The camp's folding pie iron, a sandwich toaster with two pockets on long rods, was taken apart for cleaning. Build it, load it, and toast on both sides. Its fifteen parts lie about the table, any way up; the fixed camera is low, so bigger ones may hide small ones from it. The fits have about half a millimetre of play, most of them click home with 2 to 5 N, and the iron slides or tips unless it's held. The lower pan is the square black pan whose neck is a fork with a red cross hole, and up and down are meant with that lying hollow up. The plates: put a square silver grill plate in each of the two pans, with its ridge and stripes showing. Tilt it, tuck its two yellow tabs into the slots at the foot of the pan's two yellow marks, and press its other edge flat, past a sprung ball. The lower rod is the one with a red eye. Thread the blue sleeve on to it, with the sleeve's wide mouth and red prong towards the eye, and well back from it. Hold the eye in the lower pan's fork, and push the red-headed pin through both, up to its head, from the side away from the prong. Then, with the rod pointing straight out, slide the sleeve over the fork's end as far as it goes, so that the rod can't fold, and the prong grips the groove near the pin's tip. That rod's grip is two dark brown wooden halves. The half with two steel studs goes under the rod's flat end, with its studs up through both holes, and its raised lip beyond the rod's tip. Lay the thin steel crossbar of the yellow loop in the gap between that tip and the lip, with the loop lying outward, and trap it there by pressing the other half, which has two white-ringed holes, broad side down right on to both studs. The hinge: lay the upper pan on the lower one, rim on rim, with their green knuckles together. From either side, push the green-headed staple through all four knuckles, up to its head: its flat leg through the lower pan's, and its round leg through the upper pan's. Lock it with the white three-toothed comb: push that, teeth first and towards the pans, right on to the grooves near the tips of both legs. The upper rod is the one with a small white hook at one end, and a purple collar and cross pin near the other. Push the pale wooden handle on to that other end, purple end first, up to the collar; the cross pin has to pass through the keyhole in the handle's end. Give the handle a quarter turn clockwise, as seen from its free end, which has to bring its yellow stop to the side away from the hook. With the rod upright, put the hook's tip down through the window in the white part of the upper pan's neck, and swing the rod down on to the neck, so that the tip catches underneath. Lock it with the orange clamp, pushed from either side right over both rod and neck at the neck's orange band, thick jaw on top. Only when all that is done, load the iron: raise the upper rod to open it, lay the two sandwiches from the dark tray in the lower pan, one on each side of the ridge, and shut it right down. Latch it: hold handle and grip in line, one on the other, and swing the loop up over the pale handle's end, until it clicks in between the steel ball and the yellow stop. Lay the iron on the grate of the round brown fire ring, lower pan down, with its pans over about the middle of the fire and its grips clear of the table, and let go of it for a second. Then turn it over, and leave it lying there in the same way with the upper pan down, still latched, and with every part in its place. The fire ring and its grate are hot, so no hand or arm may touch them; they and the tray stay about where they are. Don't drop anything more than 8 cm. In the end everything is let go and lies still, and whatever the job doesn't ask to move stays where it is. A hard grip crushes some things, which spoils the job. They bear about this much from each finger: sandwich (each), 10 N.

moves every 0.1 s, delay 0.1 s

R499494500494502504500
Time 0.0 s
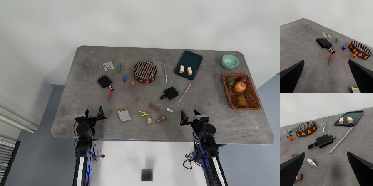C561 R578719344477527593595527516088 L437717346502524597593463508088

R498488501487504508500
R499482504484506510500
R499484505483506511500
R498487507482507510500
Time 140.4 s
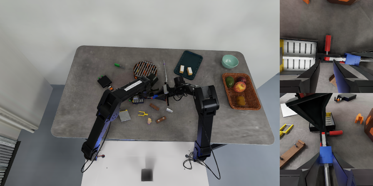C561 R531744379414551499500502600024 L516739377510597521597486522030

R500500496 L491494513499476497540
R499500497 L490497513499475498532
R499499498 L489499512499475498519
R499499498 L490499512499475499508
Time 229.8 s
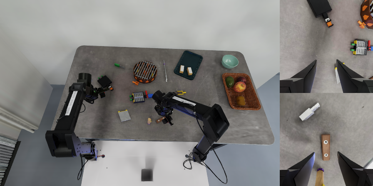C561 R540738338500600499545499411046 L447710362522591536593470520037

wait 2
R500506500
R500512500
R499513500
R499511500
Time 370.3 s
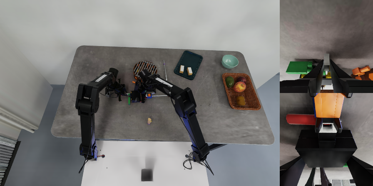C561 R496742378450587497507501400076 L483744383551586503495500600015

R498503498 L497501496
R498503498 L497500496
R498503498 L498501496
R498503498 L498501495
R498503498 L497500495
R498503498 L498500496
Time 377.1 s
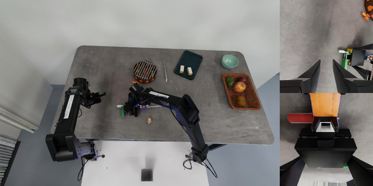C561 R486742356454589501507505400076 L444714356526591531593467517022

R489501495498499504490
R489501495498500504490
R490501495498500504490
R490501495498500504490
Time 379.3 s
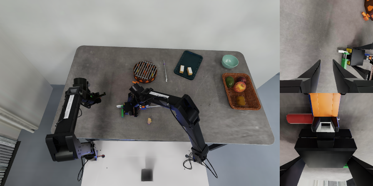C561 R486742356452588501507506400076 L444714356526591531593467517022

R502500500500500499513
R502500500500500500511
R496497498498500503500
R494495497498500503500
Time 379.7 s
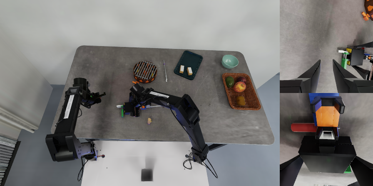C561 R488744357455589503507507400087 L444714356526591532593467517022

R495495498498500503500
R496497498
R501491499
R506485500
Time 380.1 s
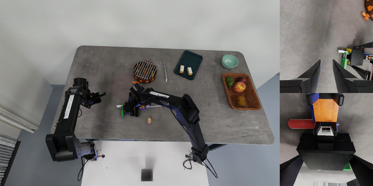C561 R487743356453588501507505400087 L444714356526591531593467517022

R510479500
R511478501
R510477501501499499500
R509475502
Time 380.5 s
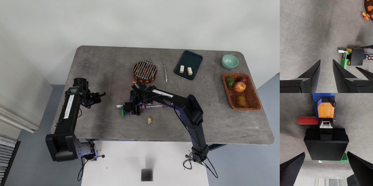C561 R490736356453588501506505400087 L444714356526591531593467517022

R512472511506495499500
R516472519511491498500
R517482526515488497500
R518493529517487496500
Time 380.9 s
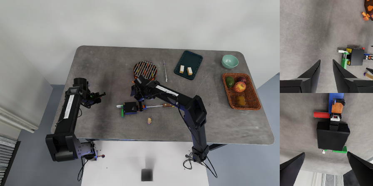C561 R494725362453588507516516402087 L444714356526591531593467517022

R519500531518487495460
R519501532519486495460
R518501532519486494460
R520502532518486493477
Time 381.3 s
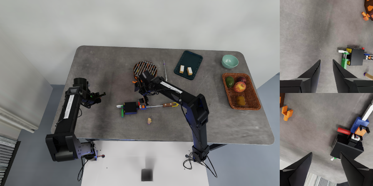C561 R500725372455588517529532410050 L444714356526591531593467517022

R521502531518487492490
R521501531518487491500
R521500531518486490500
R523501531517486490500
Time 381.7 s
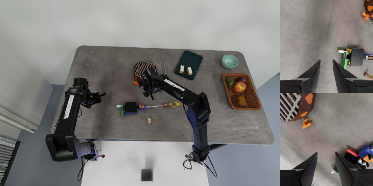C561 R507725383460587528546545424035 L444714356526591531593467517022

R524501531517487489500
R524499531517487488500
R525500530517487487500
R526500529516487487500
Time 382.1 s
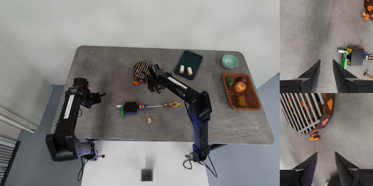C561 R516725393465586538563551441035 L444714356526591531593467517022

R528499529516488486500
R528499528515488485500
R529499527514488484500
R529498526514488484500
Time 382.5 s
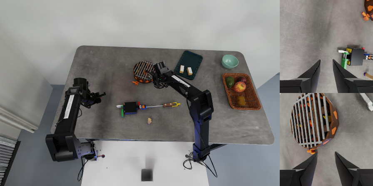C561 R527725403473583549580547463035 L444714356526591532593467517022

R530497526514488483500
R530497525513488483500
R531497524512489482500
R532498523511489481500
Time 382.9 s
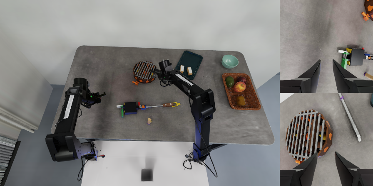C561 R536724411481580556591537479035 L444714356526591532593467517022

R533498523511490481500
R534498522510490481500
R532506521509490481500
R528512519508491482500
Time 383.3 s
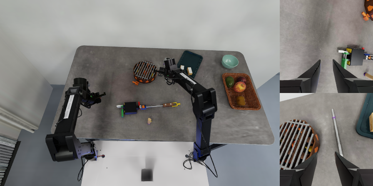C561 R548724418490577563598518494035 L444714356526591532593467517022

R520513515506494486500
R511513512504496492500
R506513510503498496500
R504515508502499498500
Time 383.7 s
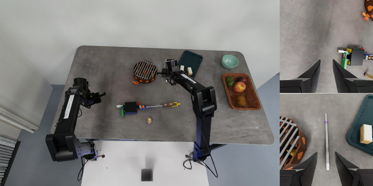C561 R555729422497575567600504501035 L444714356526591532593467517022

R503512506
R503509506
R503507506502499499500
R502507505
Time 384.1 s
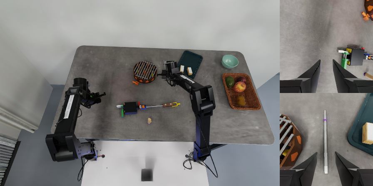C561 R556734424497574567600502502035 L444714356526591532593467517022

R502507504
R501507504502499499500
R501506504
R501503504
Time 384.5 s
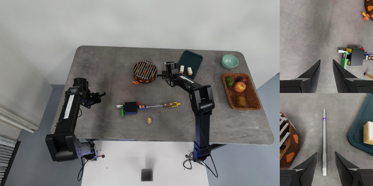C561 R556737424497574567600501503035 L444714356526591532593467517022

R501500503
R501499503
R501499503
R501500503
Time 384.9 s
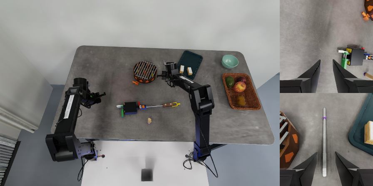C561 R556737424497574567600501503035 L444714356526591532593467517022

R501500502
hold
hold
hold
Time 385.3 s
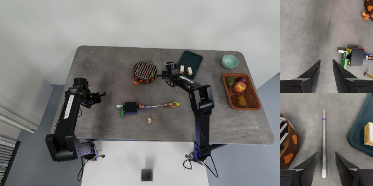C561 R556737425497573568600501503035 L444714356526591532593467517022

hold
R499503500
R497505500499501500500
R496505499
R496503499
R497500499
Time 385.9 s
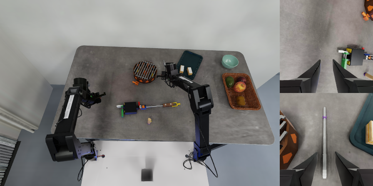C561 R556739425498574568600500503035 L444714356526591532593467517022

hold
hold
R499504504
R499508508
R499509509
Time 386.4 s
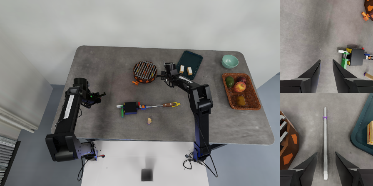C561 R555740426498574567600500503035 L444714356526591532593467517022

R500507508
R500504507
R500504506
R499503504
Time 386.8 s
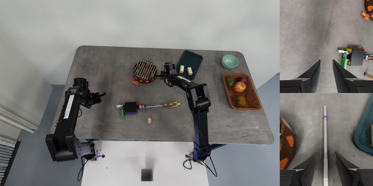C561 R555743428498574567600500502035 L444714356526591532593467517022

R499503505
R499503506
R500503505
R500501502500499501466
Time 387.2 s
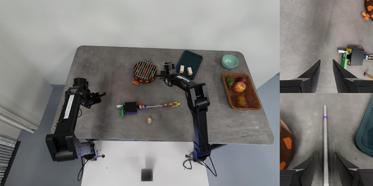C561 R555745430498574567600500502035 L444714356526591532593467517022

R499499501500499501466
R499499501501499501479
R498499501501499501495
R499499501500499501495
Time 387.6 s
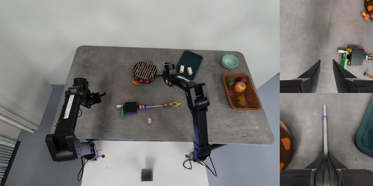C561 R555745430498574567600501502007 L444714356526591532593467517022

R499499500500500500495
hold
hold
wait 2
R499488500
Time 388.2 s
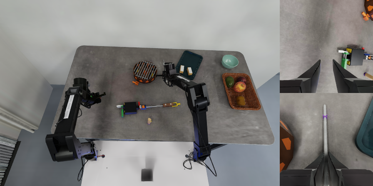C561 R555745430497574567600501503007 L444714356526591532593467517022

R499476500
R496465499502499499495
R492459498503499497495
R492469497502499497495
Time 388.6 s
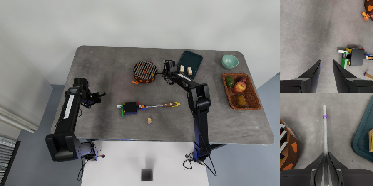C561 R554736430498573568600500503007 L444714356526591532593467517022

R483478492505497493495
R476483488508497490495
R474484488509496490495
R472485487511496491495
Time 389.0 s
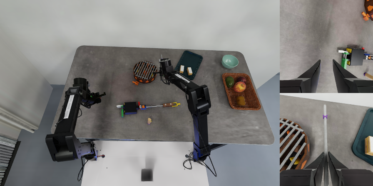C561 R547728427501568573599491507007 L444714356526591532593467517022

R474486484513497490495
R479489486512499491495
R477488482512499492495 L508493511501501501511
R478486479513499492495 L516486521503502501511
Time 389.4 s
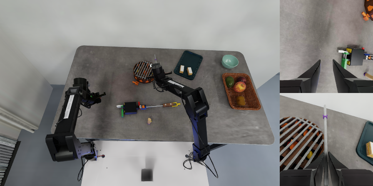C561 R536725421505558581597478509007 L444714356526591532593468517024

R478486476513499491495 L520482528504502501506
R478485473513499492495 L521483526504501501500
R482485471513500493495 L523484525504501501500
R484484470513501494495 L524485524504501501500
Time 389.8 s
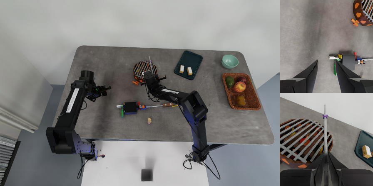C561 R527722410509545589593465508007 L452708365526590535594468512032

R490487481509501497495 L515490516
R493489478508502497495 L516491515503500500500
R494490471509502497495 L522490517503500499500
R493490465510503496495 L529488521504501499500
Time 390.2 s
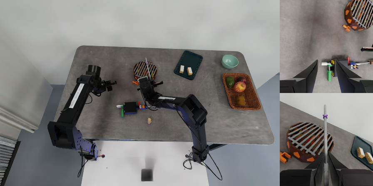C561 R523719401512534593591459503007 L459703372526589538594468508032

R492491476508501498495 L519493515
R498497477507502498495 L520496515503500499500
R501504472507503498495 L526498517503500499500
R502508466508503498495 L534497520505501498500
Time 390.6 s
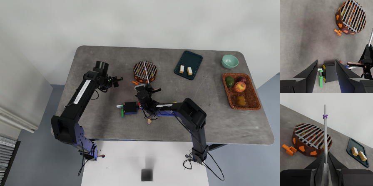C561 R520718390514524596589454498007 L469701377528587541594467505032

R498504478505501500495 L535500518505501498500
R501500493 L535503517505500498500
R502497500 L535505516504500498500
R502498501 L535506514504500497500
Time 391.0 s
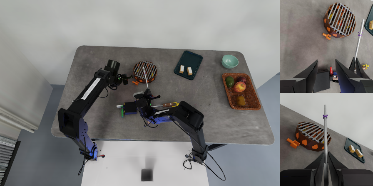C561 R519720383515519597588453495007 L482701383531584545594465501032

R502498501 L536507513505500496500
L537507512505501496500
L537509510504500497500
L533510509503500497500
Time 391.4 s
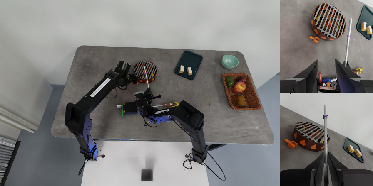C561 R520719383516519597588453494007 L498705386536580549592461497032

L529508508503500497500
L521505508503499497500
L517506507502499498500
L514506507
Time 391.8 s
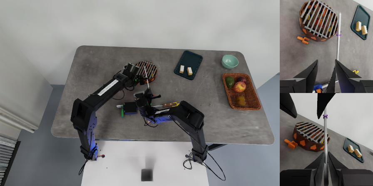C561 R520719383516519597588453494007 L506707388539577550591458495032

L512507506501500499500
L510506505
L508505505
L508506504
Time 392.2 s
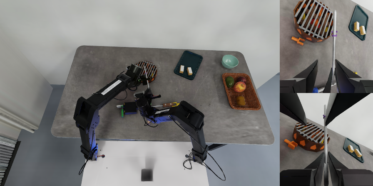C561 R520719383516519597588453494007 L510709389540577551590457494032

L507505505501499499500
L508505505
L506504504
L503504503
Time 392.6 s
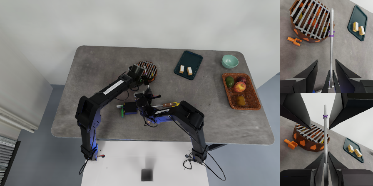C561 R520719383516519597588454494007 L513710389540576551590456494032

L501502503
L501502503
L500502503
L500502503
L500502502
hold
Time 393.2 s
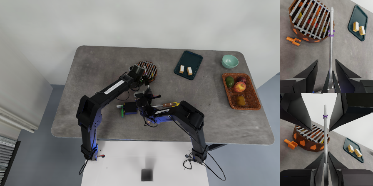C561 R520719383516519597588454494007 L513711390540576551590456494032

hold
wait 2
L504502503500501499500
L508504505
L510504505500501498500
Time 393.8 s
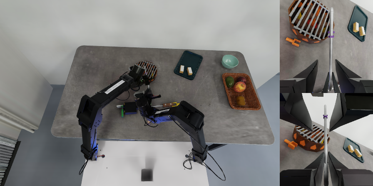C561 R520719383516519597588454494007 L514711391540576552590456494032

L509503503
L509502503499501498500
L507502501
L506504501
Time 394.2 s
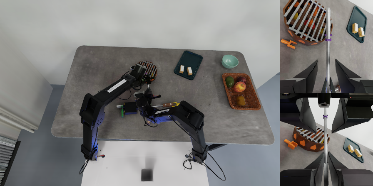C561 R520719383516519597588454494007 L516712393541575552589455494032

L505505501
L505505501
L503503500500501499468
L503500499500501499468
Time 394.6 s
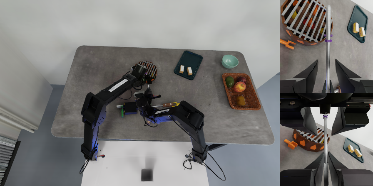C561 R520719383516519597588454494007 L518714394541575551589455495026

L502500498500501499480
L501501498499501500494
L501501498499501500494
L501501498499501500494
L501501498
L500501498
L500501498
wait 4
R500500500500500500516
R500500500500500500516
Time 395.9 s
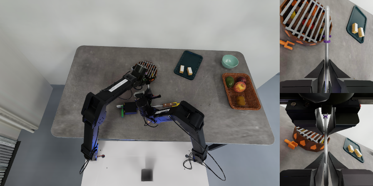C561 R520719383516519597588454494008 L518714394542575551589454494006

R500500500500500500512
L500497504
L500497504
L500497504
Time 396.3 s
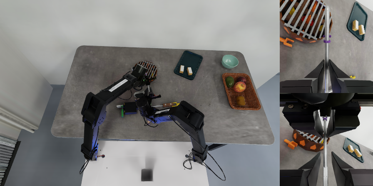C561 R520719383516519597588454494020 L518715393543576549588454494006

L500498503
hold
hold
R499499494
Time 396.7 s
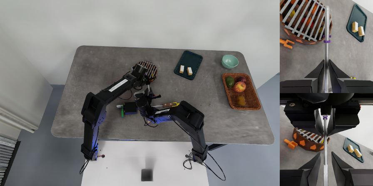C561 R520719383516519597588454494020 L518714393542575550589454494006

R498498488
R497498484 L490503498503503505494
R497499484 L479506496505506509494
R496493487499499498500 L467500497504504510494
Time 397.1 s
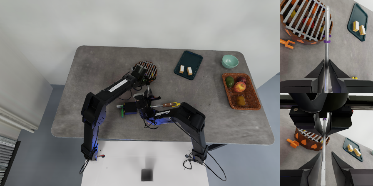C561 R519718379515519597589454495021 L517715393542576550590457491006

R498487489498499497500 L459493501503501508494
R497487492497498498500 L462491501501500506494
R492492494494494497526 L465492497500501505494
R490497496491491495526 L464493493499501505494
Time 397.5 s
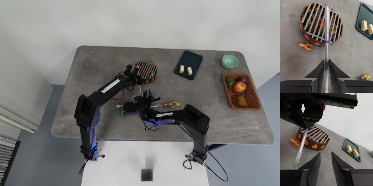C561 R518714375513521597588452498026 L503713393535577553593466488006

R489499496490490495516 L466493493499501505494
R490503495490490495500 L467492492499501504494
R490507495489489495500 L465493490499502504494
R491507495490490496500 L467494490499501504494
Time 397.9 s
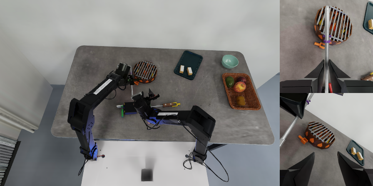C561 R514713374504531595584448514046 L490711391531579552595471488006

R493507494489490496500 L467494488499501504494
R493507492488490496500 L467494485498502504494
R494507493489491497500 L468494486498501504494
R495508490489492497500 L469494484498501504494
